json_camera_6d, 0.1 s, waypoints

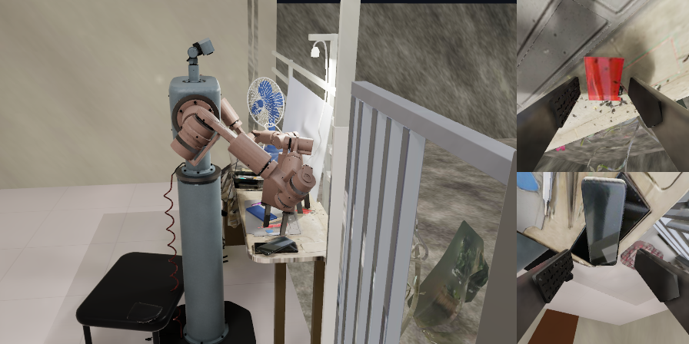R 60 210 1709, -13 97 22, 69 25 -68, 78. L 204 163 2060, 14 96 25, 54 -29 79, 62. Camera 875, 0 -94 -34
{"right": {"position": [0.060, 0.210, 1.709], "rotation": [0.716, -0.067, 0.695, 0.686, 0.250, -0.683], "gripper": 0.078}, "left": {"position": [0.204, 0.163, 2.060], "rotation": [-0.827, -0.025, 0.561, 0.544, -0.286, 0.789], "gripper": 0.062}}

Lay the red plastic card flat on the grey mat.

{"right": {"position": [0.060, 0.210, 1.709], "rotation": [0.721, -0.066, 0.690, 0.681, 0.251, -0.688], "gripper": 0.078}, "left": {"position": [0.205, 0.164, 2.059], "rotation": [-0.821, -0.015, 0.571, 0.551, -0.286, 0.784], "gripper": 0.063}}
